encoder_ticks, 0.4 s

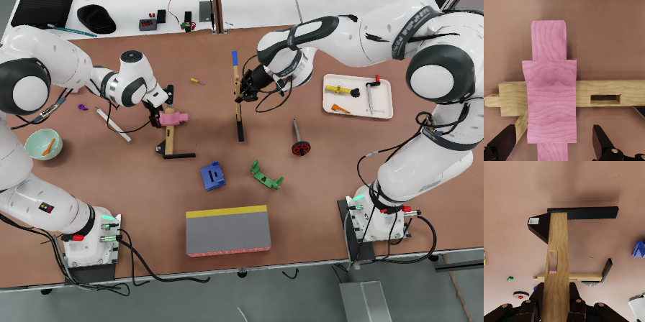R joints 17 12 28 -129 67 154 75, 411 -48 184, -1 66 -75, -100 -2 0, 31. L joints -29 18 -1 -137 2 153 61, 437 292 36, -2 1 -100, -100 3 2, 87. Camera -264 -18 1050, 42 -2 -91, -8 -100 -1
2238,2180,2364,586,2807,3800,2902,31,1724,2252,2040,494,2073,3789,2741,87

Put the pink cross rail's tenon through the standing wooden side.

2237,2180,2364,586,2807,3800,2902,0,1722,2264,2040,493,2075,3814,2735,87
